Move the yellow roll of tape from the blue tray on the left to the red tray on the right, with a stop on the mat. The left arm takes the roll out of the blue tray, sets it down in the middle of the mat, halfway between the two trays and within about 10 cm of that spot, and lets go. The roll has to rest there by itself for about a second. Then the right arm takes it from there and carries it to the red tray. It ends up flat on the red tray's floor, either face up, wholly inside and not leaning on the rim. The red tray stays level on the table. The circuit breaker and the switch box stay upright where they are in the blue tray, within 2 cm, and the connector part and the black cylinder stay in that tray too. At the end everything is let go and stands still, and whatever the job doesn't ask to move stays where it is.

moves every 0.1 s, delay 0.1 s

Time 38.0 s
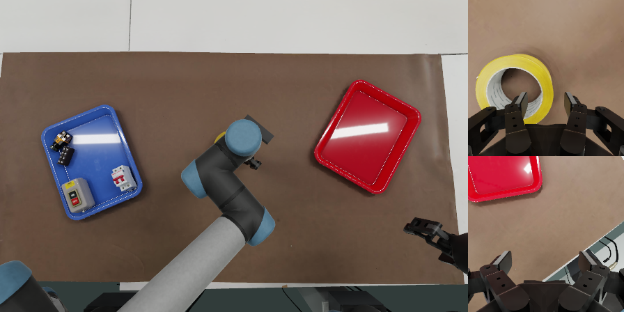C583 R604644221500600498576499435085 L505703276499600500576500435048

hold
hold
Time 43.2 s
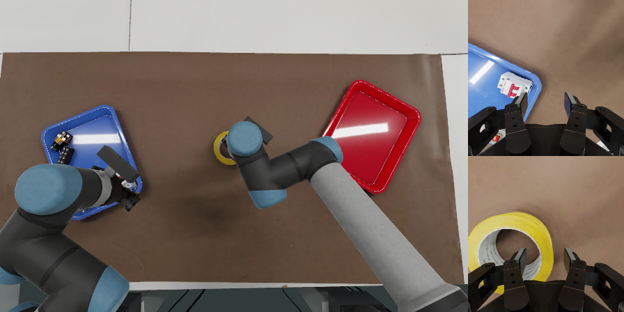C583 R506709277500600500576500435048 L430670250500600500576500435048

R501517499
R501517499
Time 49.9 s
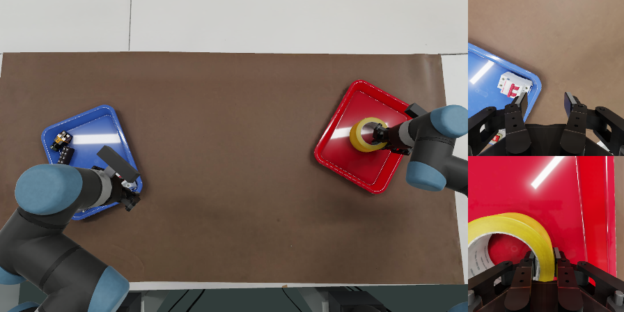C583 R623712287500600500576500435024 L430670250500600500576500435048

R500500500500500500520
R500494500499500500508
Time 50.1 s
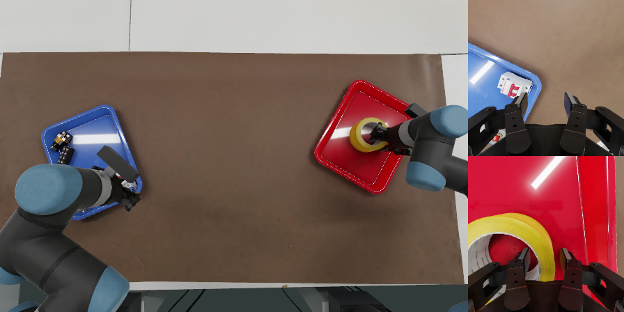C583 R623713287500600500576500435044 L430670250500600500576500435048

R500489500
R500484500
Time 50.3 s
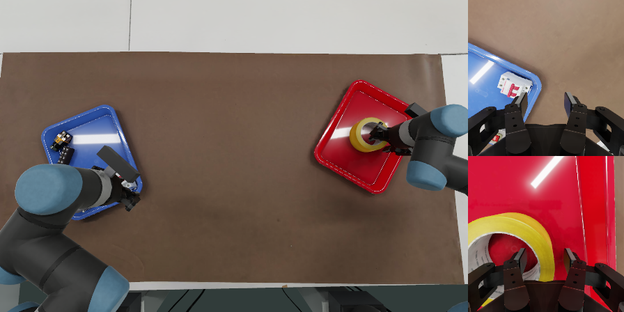C583 R623712287500600499576500435048 L430670250500600500576500435048

R500483501
R500482501
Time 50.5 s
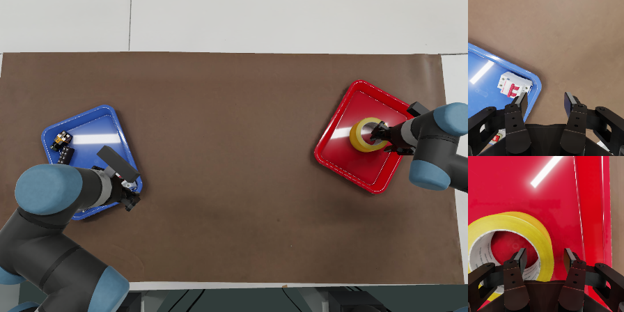C583 R623710287500600499576500435048 L430670250500600500576500435048

R500482501
R500482501
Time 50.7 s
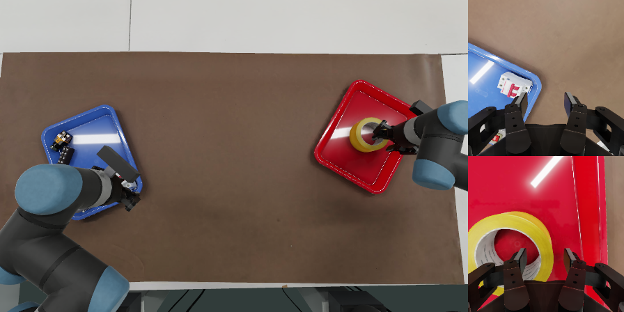C583 R623707287500600499576500435048 L430670250500600500576500435048

R500482501
R500487501
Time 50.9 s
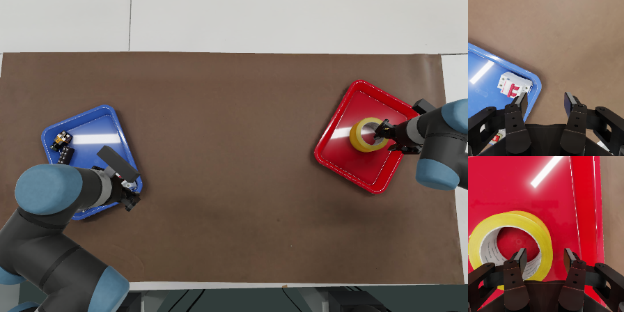C583 R623704287500600499576500435048 L430670250500600500576500435048

R500492501
R500497501
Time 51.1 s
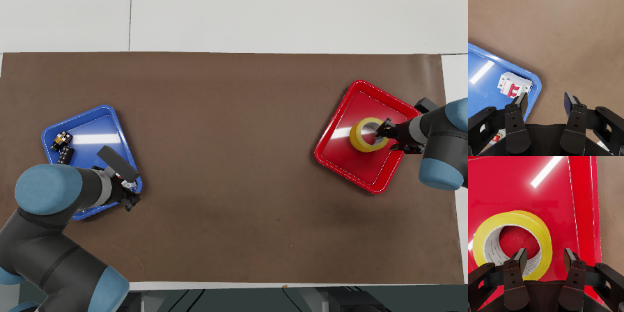C583 R623702287500600499576500435048 L430670250500600500576500435048

R500497501
R500497501
R500498501
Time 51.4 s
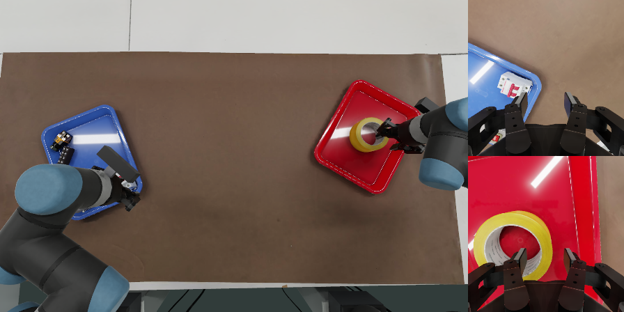C583 R623702287500600499576500435048 L430670250500600500576500435048

hold
hold
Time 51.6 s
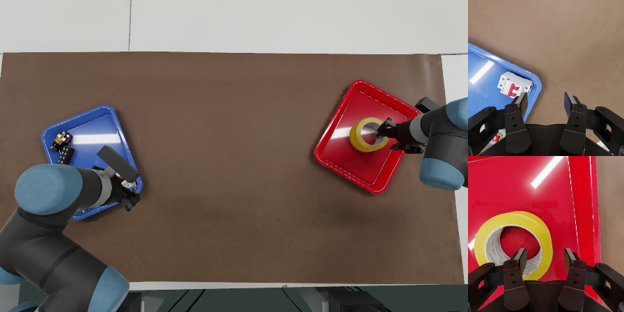C583 R623702287500600499576500435048 L430670250500600500576500435048

R502489495
R504463483
R506434465
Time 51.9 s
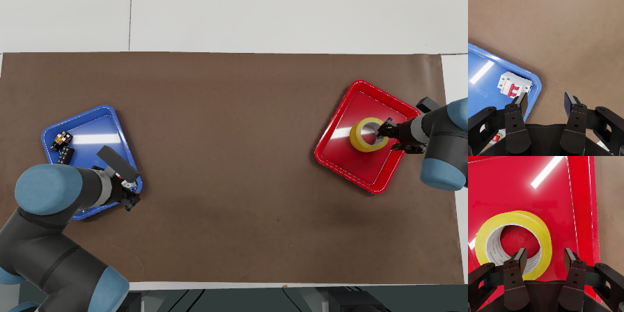C583 R623699286500600499576500435048 L430670250500600500576500435048

R506419452
R503425449
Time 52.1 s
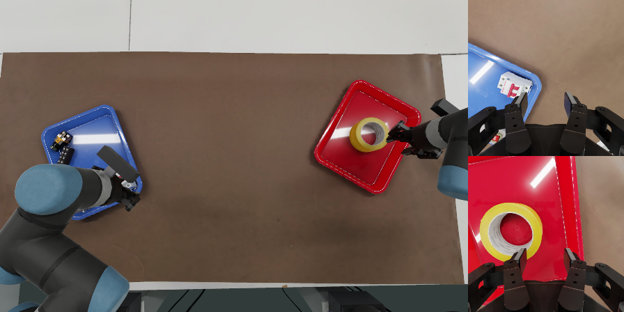C583 R624686279500600499576500435048 L430670250500600500576500435048

R501449462
R500477480
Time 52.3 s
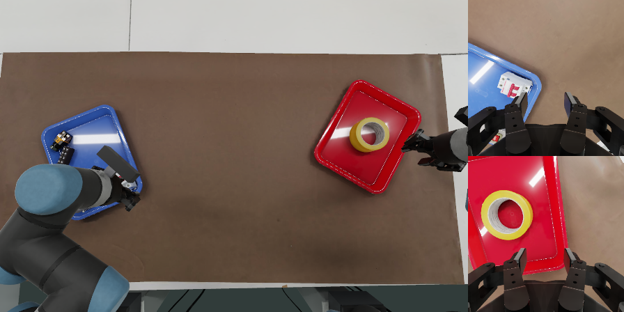C583 R624672271500600500576500435048 L430670250500600500576500435048

R501496494
R501502499
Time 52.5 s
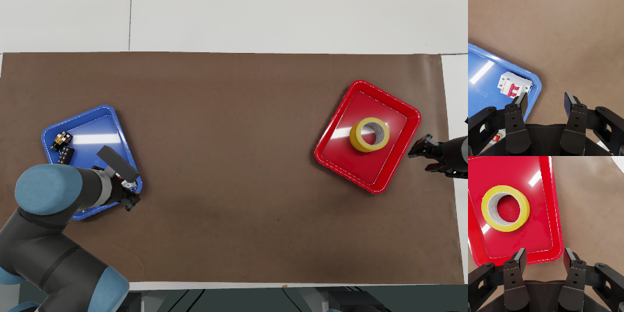C583 R624668268500600500576500435048 L430670250500600500576500435048

R501502499
R500502499
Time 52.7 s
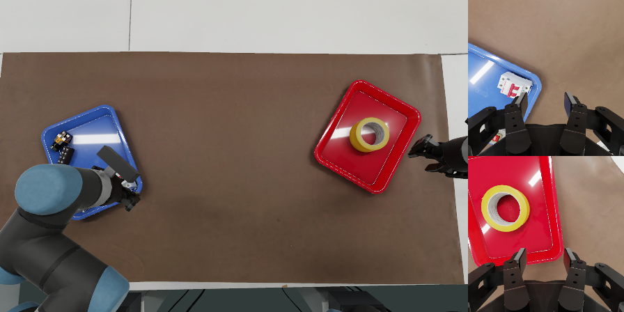C583 R624668268500600500576500435048 L430670250500600500576500435048

R500502499
hold
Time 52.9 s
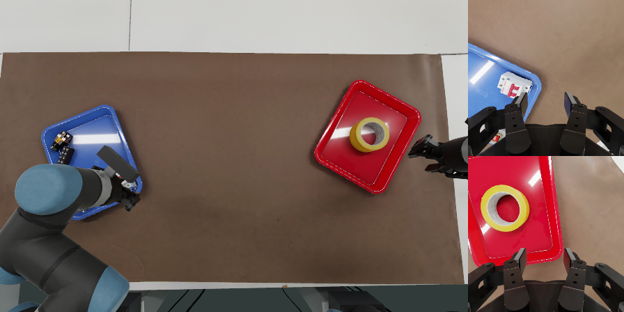C583 R625668268500600500576500435048 L430670250500600500576500435048

hold
hold
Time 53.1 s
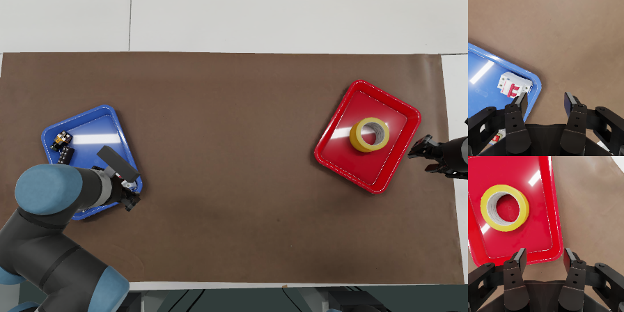C583 R625669267500600500576500435048 L430670250500600500576500435048

hold
hold
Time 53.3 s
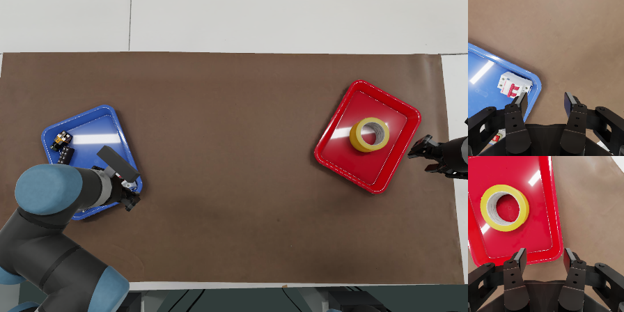C583 R625669267500600499576500435048 L430670250500600500576500435048

hold
hold
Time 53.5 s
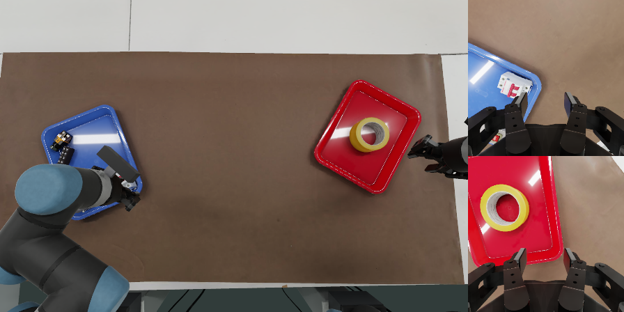C583 R625669267500600499576500435048 L430670250500600500576500435048

hold
hold
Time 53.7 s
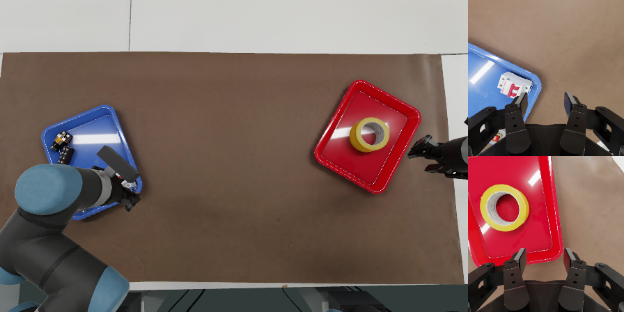C583 R625669267500600499576500435048 L430670250500600500576500435048

done
